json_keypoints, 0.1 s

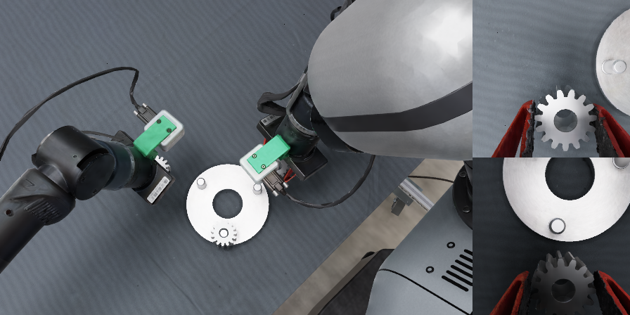R 238 -15 65, 4 33 -94, 99 -11 0, 42. L 366 129 72, 2 -34 -94, -100 -7 1, 42. Camera 122 193 805, 22 -22 -95, -70 -71 0
{"right": {"points": [233.8, -54.1, 177.9, 207.5, -11.3, 64.6, 269.3, -18.1, 64.7]}, "left": {"points": [364.6, 170.6, 184.7, 335.4, 127.4, 72.3, 397.5, 131.4, 71.8]}}

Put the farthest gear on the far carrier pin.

{"right": {"points": [232.7, -50.3, 176.8, 213.7, -7.5, 63.7, 261.6, -12.5, 64.0]}, "left": {"points": [364.5, 170.6, 184.9, 342.6, 127.8, 72.4, 390.3, 130.9, 72.1]}}
